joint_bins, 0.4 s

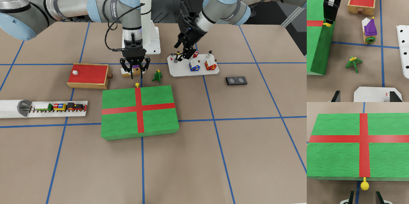R joints 18 -49 106 -97 78 74, 406 -25 148, 42 3 -91, 6 -100 0, 43. L joints -25 -96 -124 -119 -111 5, 288 187 172, 3 -42 -91, -100 -8 0, 88. Camera 804 7 707, -41 7 -91, 6 100 5

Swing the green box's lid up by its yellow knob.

129 127 122 135 129 127 127 128 128 128 128 128 128 255
